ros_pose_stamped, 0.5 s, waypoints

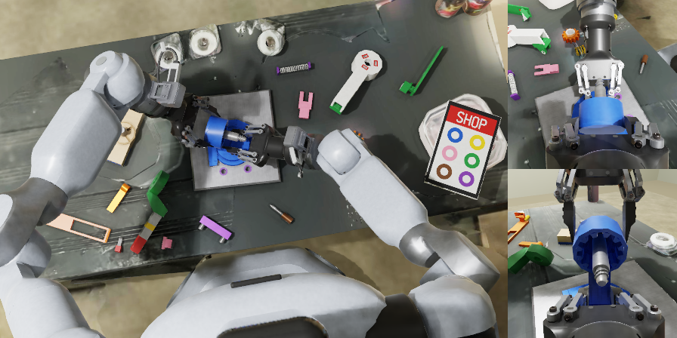R 426 12 53, 36 79 -50, 91 -42 0, 30. L 435 29 122, -25 -52 -82, -91 42 1, 64. Camera 118 1 1500, 16 -3 -99, -18 -98 0
right_pose: {position: {x: 0.4263, y: 0.0125, z: 0.0528}, orientation: {x: -0.731, y: -0.466, z: -0.419, w: 0.270}}
right_gripper: {position: 0.0302}
left_pose: {position: {x: 0.4346, y: 0.0291, z: 0.1220}, orientation: {x: 0.515, y: -0.803, z: 0.157, w: 0.256}}
left_gripper: {position: 0.0640}

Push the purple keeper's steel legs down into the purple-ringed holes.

right_pose: {position: {x: 0.4236, y: 0.0084, z: 0.0573}, orientation: {x: -0.729, y: -0.467, z: -0.422, w: 0.268}}
right_gripper: {position: 0.0414}
left_pose: {position: {x: 0.4425, y: 0.0301, z: 0.1240}, orientation: {x: 0.520, y: -0.801, z: 0.161, w: 0.250}}
left_gripper: {position: 0.0222}
